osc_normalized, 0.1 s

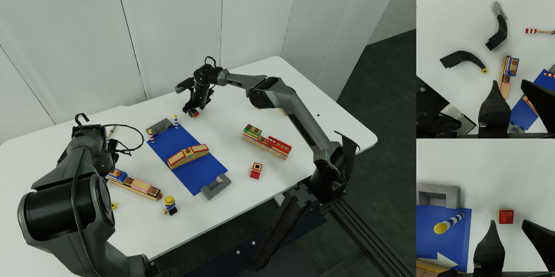R 529 -120 40, 23 8 -97, 32 -95 0, 57. L 308 289 155, 22 9 -97, 74 -66 11, 50. Camera -179 207 804, 55 -30 -78, -48 -88 0

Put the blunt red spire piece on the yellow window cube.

[0.005, 0.002, -0.028, 0.000, 0.000, 0.000, -0.16, 0.000, 0.000, 0.000, 0.000, 0.000, 0.000, 0.00]
